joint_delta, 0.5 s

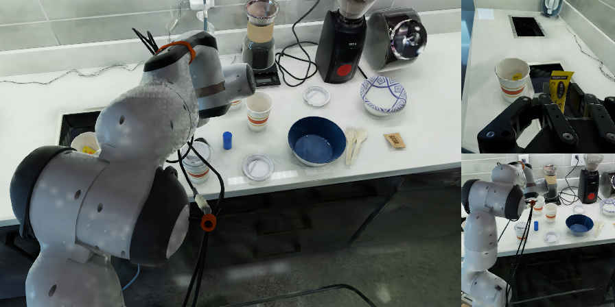R joints -5 13 14 -114 60 102 46, 507 301 218, -27 85 -45, 92 36 13, 29. Camera 60 -225 972, 48 25 -84, 47 -88 0

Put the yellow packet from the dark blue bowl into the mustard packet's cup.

R513466510437557561542471
